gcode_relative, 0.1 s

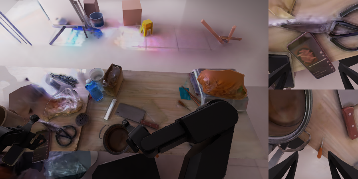R 385 -158 119, -5 -5 -100, 48 -88 2, 57. L 529 367 105, 4 -2 -100, -55 -84 -1, 95. Base. Camera 354 -121 745, 46 -12 -88, -24 -97 1

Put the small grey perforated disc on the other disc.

T1 G91 G1 X-0.8 Y-10.3 Z-7.2 A-0.6 B-1.4 C-1.6 S49.5
T2 G91 G1 X4.4 Y-13.3 Z0.9 A-0.2 B-0.1 C0.6 S96.3
